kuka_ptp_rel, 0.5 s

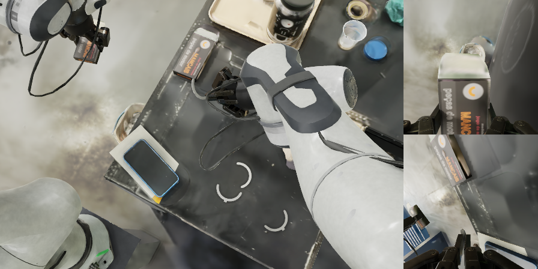R joints -6 14 33 -130 60 139 -2, 460 113 166, -10 68 -72, -39 -69 -60, 7. L joints -97 -24 125 -132 36 140 -14, 465 489 89, -1 4 -100, 26 -96 -4, 61. Camera 159 -15 1009, 23 12 -97, 46 -89 0

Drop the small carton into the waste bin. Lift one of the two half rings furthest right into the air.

R: PTP_REL {A1 -0.04, A2 -0.04, A3 0.13, A4 -0.04, A5 0.40, A6 0.12, A7 -0.01}
R: GRIP(4.9)
L: PTP_REL {A1 1.79, A2 -1.73, A3 -0.70, A4 1.15, A5 1.67, A6 -0.86, A7 0.34}
L: GRIP(20.8)
